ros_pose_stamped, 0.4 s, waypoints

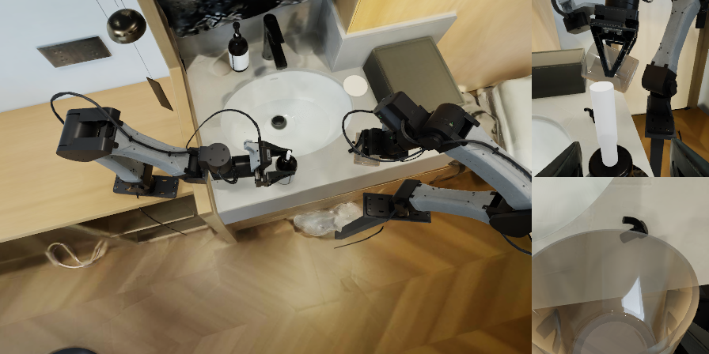R 99 -245 218, 15 27 -95, 9 -96 -26, 70. L 40 -32 234, 20 -98 -1, -98 -20 -1, 56. Camera -237 13 980, 30 1 -95, 8 -100 2
right_pose: {position: {x: 0.0988, y: -0.2445, z: 0.2179}, orientation: {x: -0.987, y: -0.033, z: -0.082, w: 0.134}}
right_gripper: {position: 0.0697}
left_pose: {position: {x: 0.0403, y: -0.0318, z: 0.2343}, orientation: {x: 0.549, y: -0.452, z: 0.545, w: 0.443}}
left_gripper: {position: 0.0555}

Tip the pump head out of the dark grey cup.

right_pose: {position: {x: 0.0991, y: -0.2450, z: 0.2256}, orientation: {x: -0.986, y: -0.046, z: -0.089, w: 0.134}}
right_gripper: {position: 0.0293}
left_pose: {position: {x: 0.0403, y: -0.0318, z: 0.2342}, orientation: {x: 0.549, y: -0.452, z: 0.545, w: 0.443}}
left_gripper: {position: 0.0548}
